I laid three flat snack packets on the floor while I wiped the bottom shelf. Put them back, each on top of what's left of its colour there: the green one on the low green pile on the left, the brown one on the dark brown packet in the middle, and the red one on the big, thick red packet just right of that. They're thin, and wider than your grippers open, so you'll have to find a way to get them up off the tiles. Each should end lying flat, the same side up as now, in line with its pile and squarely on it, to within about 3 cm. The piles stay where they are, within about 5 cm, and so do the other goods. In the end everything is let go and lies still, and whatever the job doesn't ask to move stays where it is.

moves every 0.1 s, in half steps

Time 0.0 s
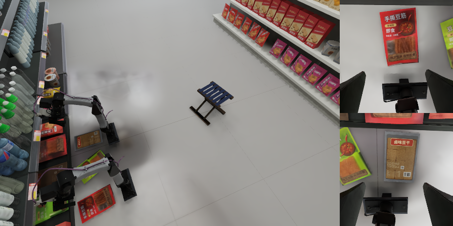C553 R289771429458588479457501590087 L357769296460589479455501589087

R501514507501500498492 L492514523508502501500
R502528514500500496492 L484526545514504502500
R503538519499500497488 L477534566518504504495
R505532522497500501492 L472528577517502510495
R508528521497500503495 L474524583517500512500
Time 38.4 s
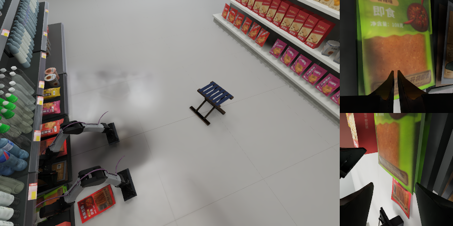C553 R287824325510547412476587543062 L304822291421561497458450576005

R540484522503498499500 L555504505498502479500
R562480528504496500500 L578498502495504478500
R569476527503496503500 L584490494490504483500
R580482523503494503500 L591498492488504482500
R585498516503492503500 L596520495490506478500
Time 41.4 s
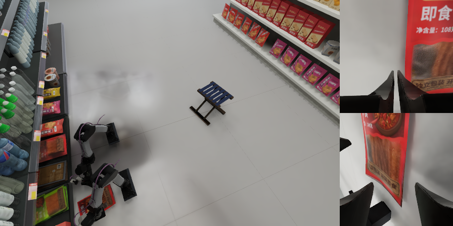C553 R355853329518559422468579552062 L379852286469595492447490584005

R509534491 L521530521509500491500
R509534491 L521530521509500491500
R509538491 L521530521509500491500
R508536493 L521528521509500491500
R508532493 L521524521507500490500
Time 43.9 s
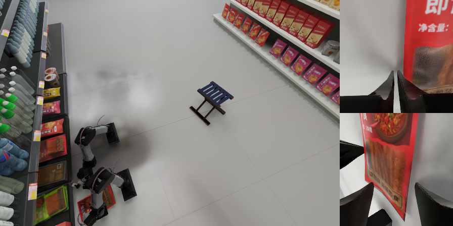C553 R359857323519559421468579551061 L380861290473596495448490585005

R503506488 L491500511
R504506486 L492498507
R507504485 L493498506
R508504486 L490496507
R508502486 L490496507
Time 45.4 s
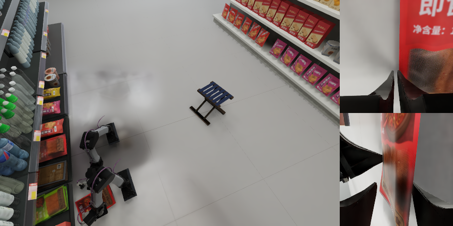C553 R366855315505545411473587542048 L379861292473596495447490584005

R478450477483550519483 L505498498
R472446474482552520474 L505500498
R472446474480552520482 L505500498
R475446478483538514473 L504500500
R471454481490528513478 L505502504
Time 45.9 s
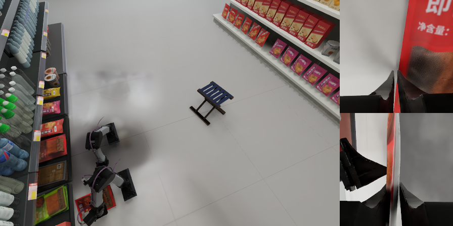C553 R367852312480538410477588542014 L380861291474596493447492585005

R473462488497520516486 L506502501
R475462493499518517488 L509500495
R494444504493522515488 L513480480
R512430516491526511488 L520462465
R514402522484526506490 L517440448
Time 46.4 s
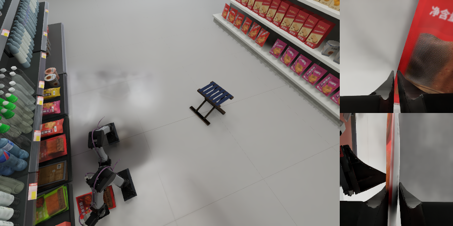C553 R370850314470538412478586545013 L384858292475597501445485582005

R512376523477522498490 L511424432489506504500
R498384510477516496490 L501438428482506505500
R487394494476512494490 L496462439481506503500
R486408487476508494490 L500482461485504500500
R491420490479506493490 L501486468487504499500
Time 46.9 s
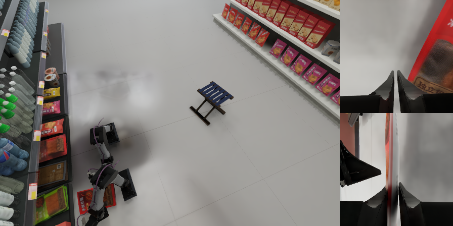C553 R371845318464536414478586546013 L385851288472596500447484583005

R492420488479504493490 L500486465487502499500
R493416486479504493490 L500488465487502499500
R496422485481504494490 L501488468488500497500
R497436488485502495490 L504492477491500496500
R497462492491502496490 L505496485495500498500
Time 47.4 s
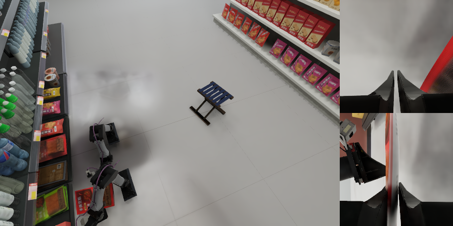C553 R371836316464530412481590539013 L384850285472596497448488584005

R499486497 L504498491
L501500494
hold
hold
hold
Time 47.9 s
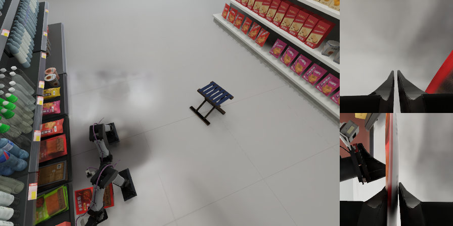C553 R371835316464530412481591538013 L385850283473596496448489585005

hold
hold
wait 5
R491484520498498499490 L481494518502500505500
R482468540496496498490 L465488535504498511500
R470458557496496498490 L449482550505498513500
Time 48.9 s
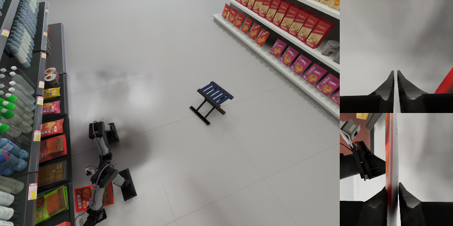C553 R370831320464530412482591538013 L382848284471596495449489585005

R462456560495496498490 L443482564507496514500
R461462562496494498490 L444488576512494512500
R477482542500494500490 L465496563512492508500
R475488541499492502490 L466496561512492508500
R468490547502490501490 L462496564511492509500
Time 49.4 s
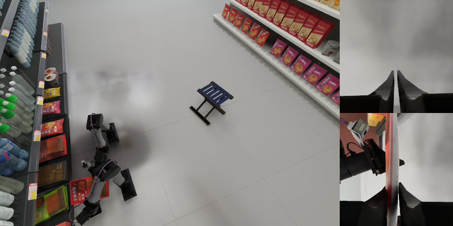C553 R362823331465527410484593534013 L371844292464593495450486585005

R453488560502492501490 L454492574513494510500
R469488539501492503490 L471496559512492508500
R472496538502490501490 L471496559513492506500
R467502544504488502490 L467496564513492506500
R451498557504490502490 L457494571512494508500
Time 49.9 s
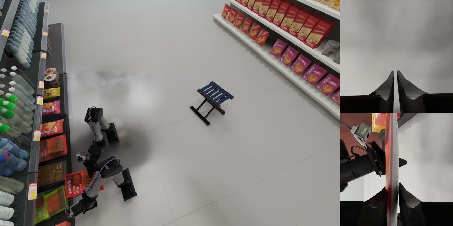C553 R350817341464525410485594532013 L361841302458591497451480585005

R470500537504490502490 L476498555511492505500
R473504536504486502490 L478500554512492503500
R469510541506484501490 L472500558511492505500
R452510553506486501490 L462496566511494505500
R476506535504486502490 L482500551508492501500
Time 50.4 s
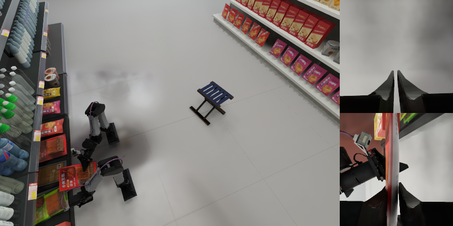C553 R338813350463523410486594530013 L351838311452588500452474584005

R479508532502484501490 L481500546508490501500
R470514537504484500490 L471494546507490503500
R452512549505486498490 L461492557506492505500
R476510533504484500490 L476494540505492502500
R482510529503480499490 L471492535505490502500
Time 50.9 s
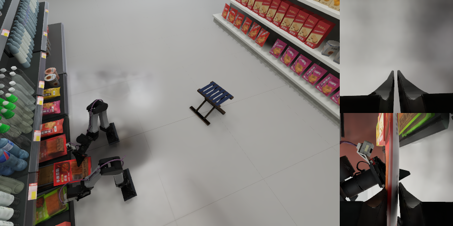C553 R327811357464522409486595529013 L344836321449586503453469582005

R475514532503480499490 L461486537505490504500
R456514544503484499490 L446482546503492508500
R478514530503484499490 L464490532503492503500
R481512527501480498490 L466496531504490502500
R471510531501480498490 L462496536504490502500
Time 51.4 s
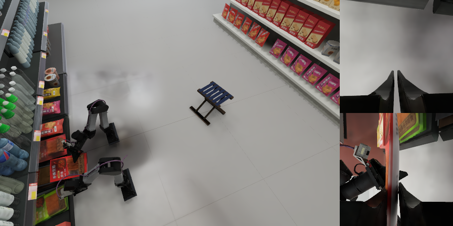C553 R316811365466522409487595528013 L335833329444583504454465581005

R452510538501482498490 L448490547504492506500
R474510519501482498490 L465494530503492503500
R471504516500480500490 L465494530504490502500
R461502520498480499490 L458494534503490503500
R439502530498482499490 L446490546504492506500
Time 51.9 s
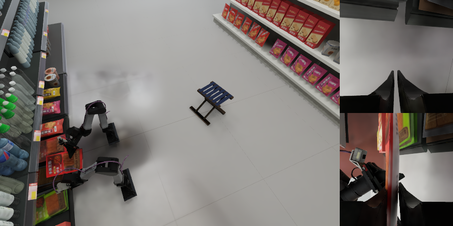C553 R304811373467522408488596527013 L325829338439579505455461580005

R464504517498482499490 L465496530503492503500
R466504518498480499490 L465496528504492502500
R459506523498480499490 L458496534503492503500
R437506533496484498490 L446490546502494505500
R461506520497484501490 L464496532501492503500
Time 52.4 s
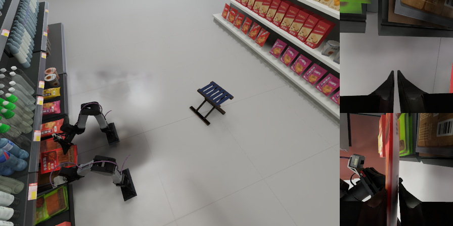C553 R291810380469521407489596526013 L316826346435576506457456579005

R463508519496482500490 L463496529501492503500
R456510524496482498490 L457496533502492505500
R436512535496484498490 L445492544504492506500
R459510523497486501490 L465498530501492503500
R462508522495484502490 L463498529501492503500
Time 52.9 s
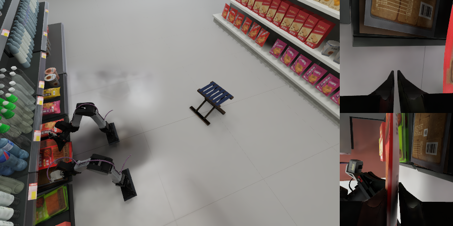C553 R280810386471520406488596524013 L307823354431572507458453577005

R455510526496482500490 L457496533500492504500
R435516537495484498490 L445494545501494507500
R455514526496486500490 L462500531501494503500
R458514525496484500490 L463500529501492503500
R454514530494484499490 L457498533502492505500
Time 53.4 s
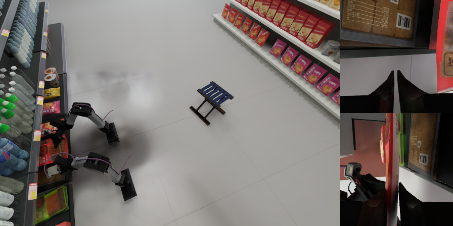C553 R268810392473519406490597523013 L298820362427568507460449576005

R435516539493486501490 L447496544502494505500
R456516529495488502490 L464504532501494503500
R459516528495486502490 L464502532501494503500
R454516530493484501490 L458500536500492504500
R436518541492486503490 L446496546501494507500
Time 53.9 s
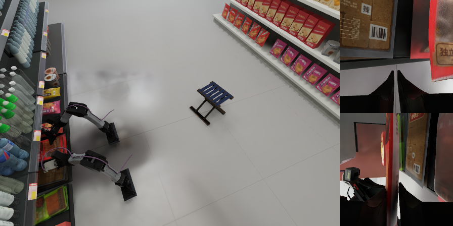C553 R255810399475519405491597522013 L289817371423564508462445575005

R456522531492486503490 L464504532500494504500
R457520531492486503490 L463504529501494503500
R453518532491484500490 L455502532500492504500
R437520542489486504490 L445500545500494504500
R455522532490488507490 L466510533
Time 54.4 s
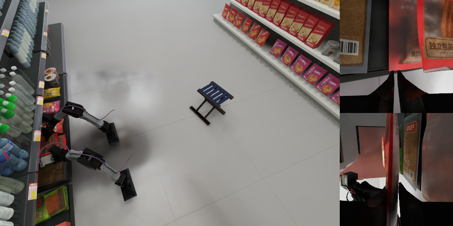C553 R242811407476519405493597521013 L279813380419558509466441573005

R485532515498488510490 L465510535499494502500
R505538498503486512490 L457508538501494503500
R505542494506488516490 L449506545500494504500
R501546494508490517490 L456526555
R501546492508492512490 L460544559497494497500
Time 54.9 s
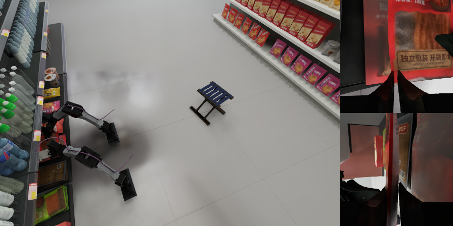C553 R242814409477523406487595527013 L268810389416553510469438572005

R500544489506492511490 L461558563496494494500
R501538487501490507490 L477554542497494492500
R504532486499490502514 L481562533496494494500
R506528487496490500507 L478568530498494495500
R500524489497492501519 L484568521497494497500
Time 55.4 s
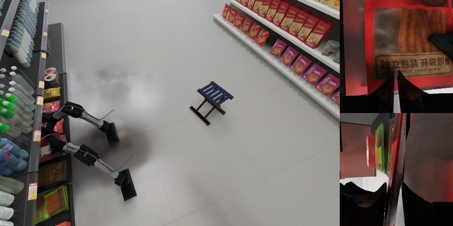C553 R242816409476526407482593531024 L262818399416554509468438571005

R502524490499492502513 L496570514496496494500
R501522492503492503524 L501552503496496494500
R501518494508492506516 L504554500496496494500
R498518495509492509521 L504552500496496494500
R495520498512494512513 L507552499495498491500
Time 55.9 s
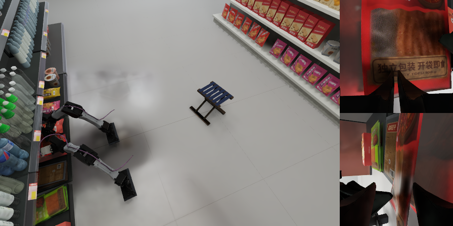C553 R242816409477531408479591535058 L261820400415552509468437571005

R481520518507496510507 L510554498495498491500
R469520539504496506500 L511552500495498491500
R457520557499496506500 L512554499495498491500
R451526575499496506500 L512554499493498490500
R454524574497496507500 L512552499493498490500
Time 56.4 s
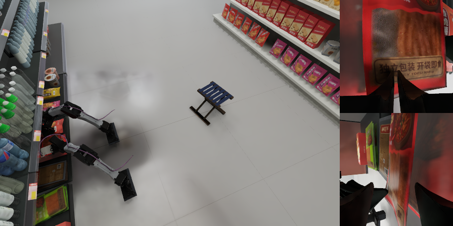C553 R236817418478535409481590539062 L261821400415552508468437571005

R473516556493496510500 L511526496495498491500
R493506536491494511500 L510506493495500491500
R505500522489494506500 L508488493497500492500
R503506519488496503500 L502472495
R503516519488498501500 L498464495
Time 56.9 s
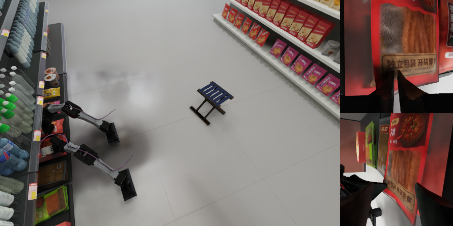C553 R235814425478533408476589538062 L263823400418557506464440572005

R503520519488498497500 L495458496
R503520517489498495500 L494452495
R500520515490498498500 L491448496
R500520515490498498500 L490442498501500507500
R500518515490500498500 L488436497503500508500
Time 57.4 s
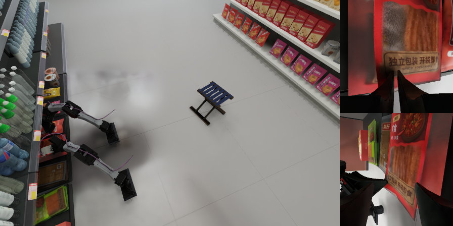C553 R236813427479532408477590537062 L264822399420560506462443573005

R499520513490500498500 L486436496504500511500
R500522509490500498500 L486438498504500511500
R499522506491500496500 L486440498504500511500
R500522504491500496500 L486440498504500511500
R499522506491500496500 L486440498503500512500
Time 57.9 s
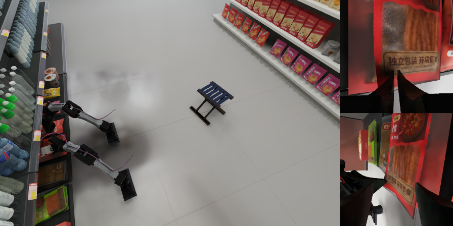C553 R236813428479531407476590536062 L264821400420560506462443573005

R499522506492500494500 L486442498504500511500
R498522504494500495500 L487448499504500511500
R498514504 L494456499503502508500
L498470499
R498494499 L498472499
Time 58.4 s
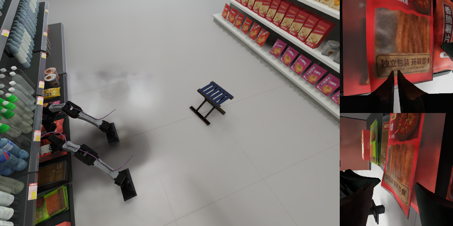C553 R236816428480529406478592533062 L262818400419558506464441572005

R498496499 L498472499
L498474499
L498478499
L499486497
L499496497
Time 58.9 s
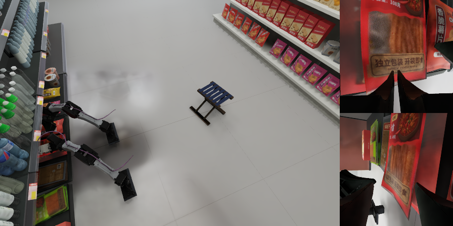C553 R236815428480528406477592533062 L262814400417556508466440572005

L499504497
L501506498
L501506498
L500506500
L500506500
L500506500
L500506500
L500506500
L500506500
R509480515499508502510 L510496507497496503510
R517458530496516505510 L519484515496494505510
R546442540494522504521 L542480528495490506525
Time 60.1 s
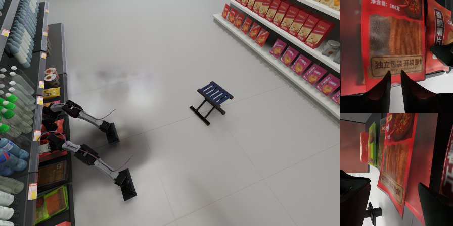C553 R236818431475528407477591534075 L262813400416555506466440572019

R566418543492524507516 L563478541494490508520
R572412534492522507509 L572480550496490509511
R556432516490514502500 L553490533498490505500
R551458509491512500500 L545502518497488503516
R550478507491510500500 L541510512497488503516
